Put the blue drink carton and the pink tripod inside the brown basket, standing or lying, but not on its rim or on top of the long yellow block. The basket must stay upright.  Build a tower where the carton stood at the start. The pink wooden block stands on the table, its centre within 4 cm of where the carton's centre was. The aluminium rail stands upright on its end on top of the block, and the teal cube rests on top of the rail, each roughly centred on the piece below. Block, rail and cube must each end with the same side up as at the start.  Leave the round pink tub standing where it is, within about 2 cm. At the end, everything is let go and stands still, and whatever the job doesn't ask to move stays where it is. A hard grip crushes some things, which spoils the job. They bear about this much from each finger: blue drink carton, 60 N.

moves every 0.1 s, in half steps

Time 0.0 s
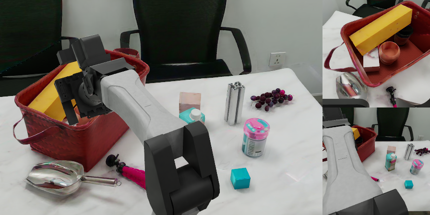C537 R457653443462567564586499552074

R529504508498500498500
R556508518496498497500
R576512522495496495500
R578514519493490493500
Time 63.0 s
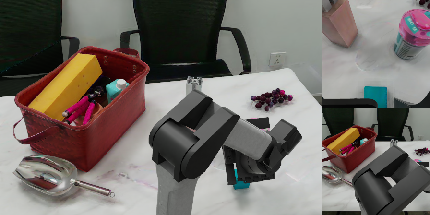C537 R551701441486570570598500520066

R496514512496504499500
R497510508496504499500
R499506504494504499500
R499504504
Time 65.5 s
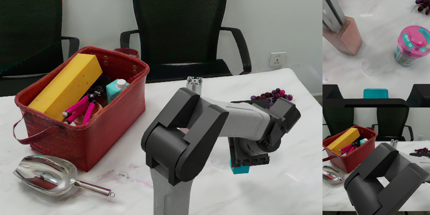C537 R549687443486573567598502518036

R478350525507514493490
R469356524504518497490
R469356522502522498490
R465358523502526498490
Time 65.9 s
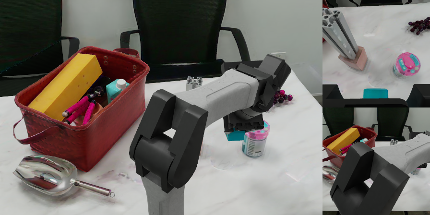C537 R544665449490572568599501514036

R462358527504530499490
R453368532504534499490
R445376537502538500490
R451418532500538502490
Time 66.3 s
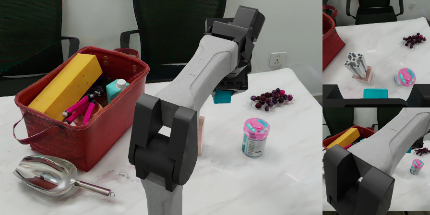C537 R535644455497571571600498505036

R468460528497536504490
R484498516493534505490
R490508513491530505490
R493500509496524503490
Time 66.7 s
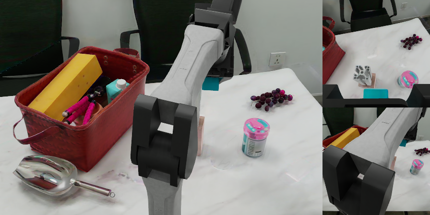C537 R529638461506571571600499492036

R495494507498520502490
R495494505498516502490
R493496505498514502490
R491498505498512502490
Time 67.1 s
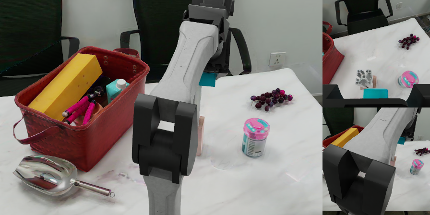C537 R527637463510570570599499487036

R491498505498512502490
R496500501496510501490
R500502498496508499490
R504504497498506500490
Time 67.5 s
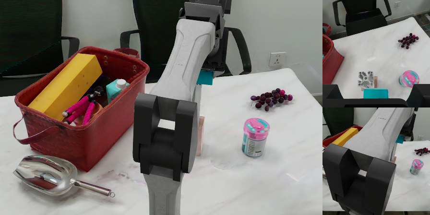C537 R526636464512571570599499484036

R503504496
R503504496
R503504496
R501504496
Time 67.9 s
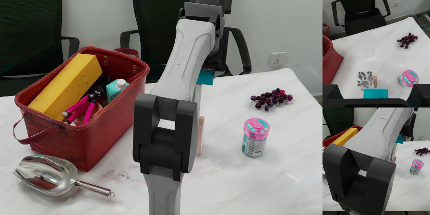C537 R526636464513571569599499483036

hold
hold
hold
hold
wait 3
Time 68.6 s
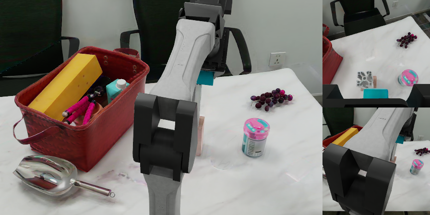C537 R526637464513571569598499482036

hold
hold
hold
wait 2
R490502527
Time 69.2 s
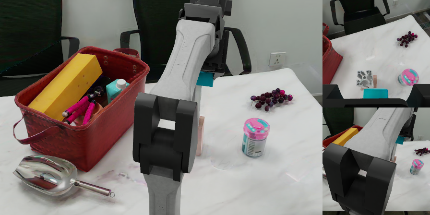C537 R526637464513572569598499482036

R481506550500496500490
R483508550
R490510557
R495504554502500500490
